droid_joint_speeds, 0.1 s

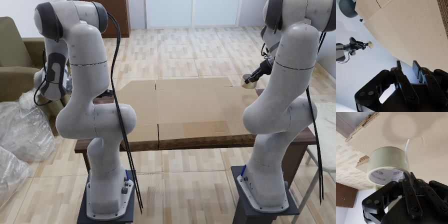R joints 12 3 -32 -138 60 134 -125, 516 -377 182, 35 51 -78, -84 53 -2, 9. L joints 5 17 29 -135 -67 92 102, 446 339 171, 23 -90 -37, 54 44 -72, 30. Camera -691 105 895, 80 -4 -60, -5 -100 0

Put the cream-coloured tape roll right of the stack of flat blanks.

[-0.46, 0.51, -0.11, 0.62, -0.08, -0.57, -0.19, 1.00, 0.74, 0.57, 0.03, 0.29, -0.15, -0.64, -0.38, 0.66]
